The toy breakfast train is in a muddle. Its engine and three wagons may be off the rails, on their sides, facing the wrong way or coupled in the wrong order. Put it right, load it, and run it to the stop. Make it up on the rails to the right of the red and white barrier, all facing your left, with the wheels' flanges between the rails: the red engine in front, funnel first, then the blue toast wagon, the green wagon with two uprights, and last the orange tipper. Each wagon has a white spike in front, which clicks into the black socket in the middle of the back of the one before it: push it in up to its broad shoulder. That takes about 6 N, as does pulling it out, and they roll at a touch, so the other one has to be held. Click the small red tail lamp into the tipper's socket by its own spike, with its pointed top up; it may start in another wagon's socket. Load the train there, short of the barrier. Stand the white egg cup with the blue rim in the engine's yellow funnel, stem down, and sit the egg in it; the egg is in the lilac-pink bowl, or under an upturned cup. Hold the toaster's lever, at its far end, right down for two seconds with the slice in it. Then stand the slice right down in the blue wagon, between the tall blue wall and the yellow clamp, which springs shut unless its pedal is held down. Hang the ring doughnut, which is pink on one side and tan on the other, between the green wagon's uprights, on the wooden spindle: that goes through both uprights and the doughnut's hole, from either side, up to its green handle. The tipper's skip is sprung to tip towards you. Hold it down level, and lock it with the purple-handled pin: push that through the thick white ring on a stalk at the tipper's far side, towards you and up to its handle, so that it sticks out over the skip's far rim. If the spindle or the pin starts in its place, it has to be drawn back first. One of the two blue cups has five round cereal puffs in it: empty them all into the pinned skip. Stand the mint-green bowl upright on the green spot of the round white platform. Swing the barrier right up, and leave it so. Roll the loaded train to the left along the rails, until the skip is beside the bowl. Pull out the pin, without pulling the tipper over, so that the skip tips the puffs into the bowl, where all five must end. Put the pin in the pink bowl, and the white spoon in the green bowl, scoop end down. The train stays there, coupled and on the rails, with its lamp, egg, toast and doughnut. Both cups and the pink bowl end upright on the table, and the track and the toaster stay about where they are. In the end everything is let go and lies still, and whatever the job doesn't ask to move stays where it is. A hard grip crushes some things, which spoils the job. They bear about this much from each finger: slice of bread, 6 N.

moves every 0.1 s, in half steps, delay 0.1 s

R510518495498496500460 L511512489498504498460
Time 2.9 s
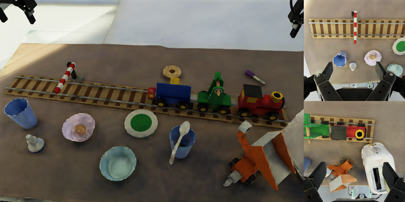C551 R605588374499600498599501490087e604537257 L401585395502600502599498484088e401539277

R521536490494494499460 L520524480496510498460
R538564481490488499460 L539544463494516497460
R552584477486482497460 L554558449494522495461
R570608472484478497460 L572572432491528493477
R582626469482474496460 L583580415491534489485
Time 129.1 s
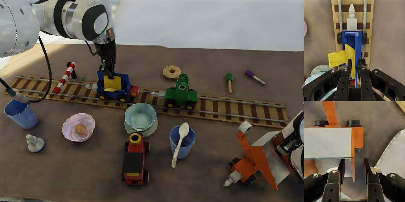C551 R593643321497600505583500556032e599545201 L458647403499600497517503598015e420549296

R492492503 L500504500
R492494503 L500504500
R494494503 L500504500
R494494503 L500504500
R494494503 L500504500
R494494503 L500504500
R494494503 L500504500
R494494503 L500504500
R496496500 L500504500
L500504500
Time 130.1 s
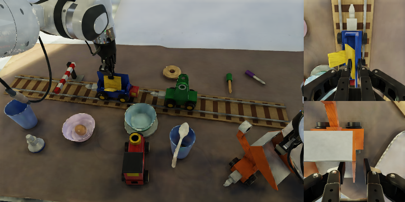C551 R592642322497600506582500557032e599545202 L458647403499600497517503598015e420549296

L500504500
L500504500
L500504500
R500498498500500500468 L500504500
R500498498500500500468 L500504500
R500498498500500500470 L500504500
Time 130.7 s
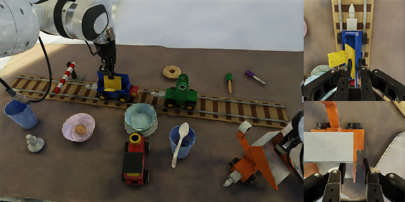C551 R592642322496600506582500557022e600544202 L458647403499600497517503598016e420549296

R502498498500502500485 L500504500
R502498498500502500495 L500504500
R502498498500502500495 L500504500
R502498498500502500495 L500504500
L500504500
L500504500
L500504500
L500504500
L500504500
L500504500
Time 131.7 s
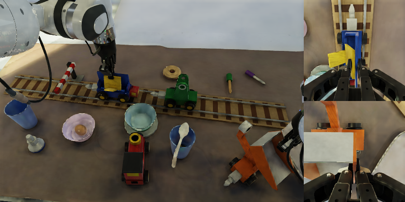C551 R592642322496600506583500556005e600544202 L458647403499600497517503598016e420549296

L500504500
L500504500
L500504500
L500504500
L500504500
L500504500
R502482498 L500504500
R502464498 L500504500
R498440500 L500504500
R497420506 L500504500
R483390517506500499495 L500504500
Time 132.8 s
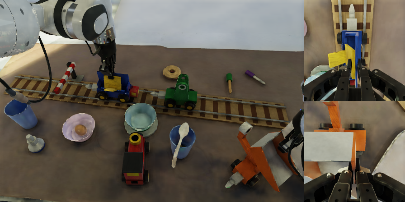C551 R591640321496600503583502556005e600545202 L458647403499600497517503598016e420549296

R470368525508500499495 L500504500
R470378549508510497495 L500504500
R474398570506520497495 L500504500
R484430570506522495495 L500504500
R493462587502528496495 L500504500
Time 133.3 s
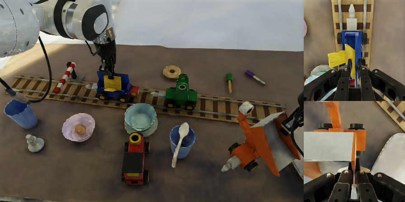C551 R586622325495600505586502551005e600544202 L458647403499600497517503598016e420549296

R505482604498536496495 L500504500
R510492597498530496495 L500504500
R512494611500532496495 L500504500
R510492620502536496495 L500504500
R509490606504530496495 L500504500
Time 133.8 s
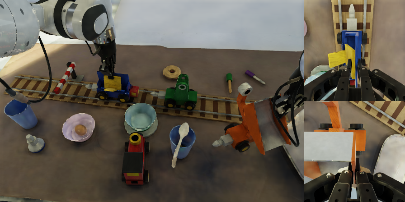C551 R585620337496600504595503532005e598540214 L458647403499600497517503598016e420549296

R508488612506532495495 L500504500
R508486616505536494495 L500504500
R509486604505530494495 L500504500
R507486610506532495495 L500504500
R508488618506536495495 L500504500
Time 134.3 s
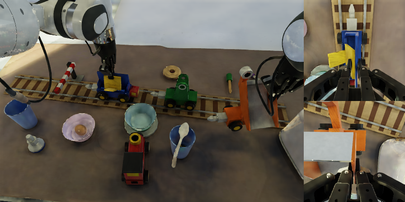C551 R586619351498600503600502510005e597536229 L458647403499600497517503598016e420549296

R509488606508530495495 L500504500
R507498610508530495495 L500504500
R505508610508530497495 L500504500
R506506594508524497495 L500504500
R504522574506514497495 L500504500
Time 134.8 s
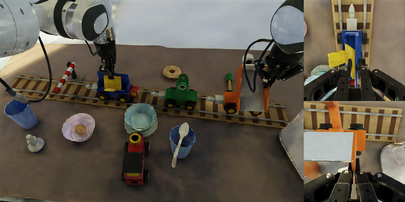C551 R586620364500600503599501487005e598536242 L458647403499600497517503598016e420549296

R505530556506506497495 L500504500
R504534542508502495495 L500504500
R505522536508500495495 L500504500
R505518530510498495495 L500504500
R504516526510498497495 L500504500
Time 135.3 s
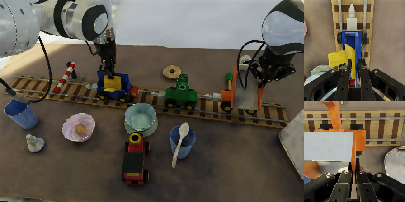C551 R586627369499600502598501482005e599536250 L458647403499600497517503598016e420549296

R506516524510498497495 L500504500
R506514524510498495495 L500504500
R506514524510498495495 L500504500
R504514526510498495495 L500504500
R504516526510498497495 L500504500
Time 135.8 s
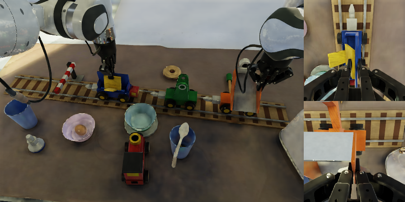C551 R586630369500600502598501482005e599536251 L458647403499600497517503598016e420549296

R504514526508498497495 L500504500
R504510526508498497495 L500504500
R504504526508498497495 L500504500
R504500526510498497495 L500504500
R504498526510498497495 L500504500
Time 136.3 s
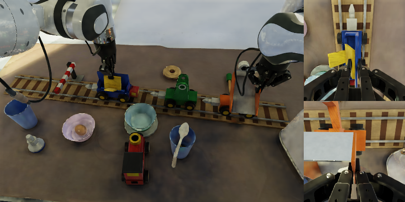C551 R586633369499600502598501482005e600536252 L458647403499600497517503598016e420549296

R504496526510498495495 L500504500
R504496524510498495495 L500504500
R504496524510498495495 L500504500
R504496524510498497495 L500504500
R504496524510498497495 L500504500
R504496524510498497495 L500504500
R506496524510498497495 L500504500
R506496524510498497495 L500504500
R506498520508498495495 L500504500
R505498516506498495495 L500504500
